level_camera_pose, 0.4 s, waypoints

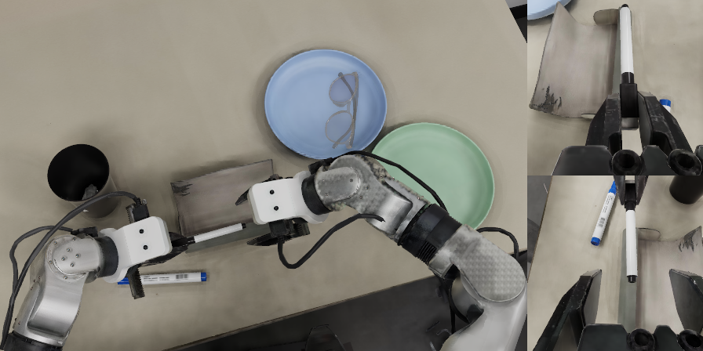R -18 841 245, -76 64 -11, -27 -16 95, 49. L -114 858 220, 70 65 30, 28 13 -95, 11. Camera 942, 0 94 35, 100 0 0
R496710311424564489473484595049 L472715305570565530528513405011

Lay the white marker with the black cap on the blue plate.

R492713312425566490474484595049 L472713306571564531527516405000
